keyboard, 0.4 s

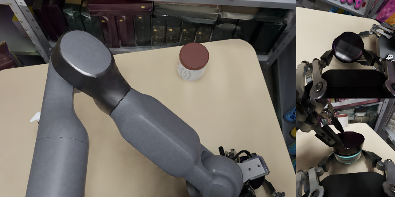R 287 905 95, -30 37 88, 94 -1 33, 88. L 274 871 113, 47 87 16, 32 0 -95, 83. Camera 928, 0 93 37, 100 0 0

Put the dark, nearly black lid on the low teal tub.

R> r1 w1 x10 L> a1 w4 e17 x15
